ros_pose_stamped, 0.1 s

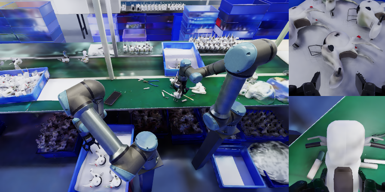R 389 -163 52, 0 -1 -100, 88 48 0, 50. L 317 633 -252, -49 -16 -86, -28 96 -3, 62. Camera -342 450 927, 66 -26 -71, -37 -93 0
right_pose: {position: {x: 0.3892, y: -0.1634, z: 0.0518}, orientation: {x: 0.512, y: 0.859, z: -0.002, w: 0.002}}
right_gripper: {position: 0.0500}
left_pose: {position: {x: 0.3168, y: 0.6330, z: -0.2523}, orientation: {x: 0.132, y: -0.954, z: 0.050, w: 0.263}}
left_gripper: {position: 0.0616}

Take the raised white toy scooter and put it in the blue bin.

right_pose: {position: {x: 0.3890, y: -0.1634, z: 0.0687}, orientation: {x: 0.512, y: 0.859, z: -0.002, w: 0.003}}
right_gripper: {position: 0.0102}
left_pose: {position: {x: 0.3168, y: 0.6330, z: -0.2523}, orientation: {x: 0.132, y: -0.955, z: 0.049, w: 0.263}}
left_gripper: {position: 0.0618}
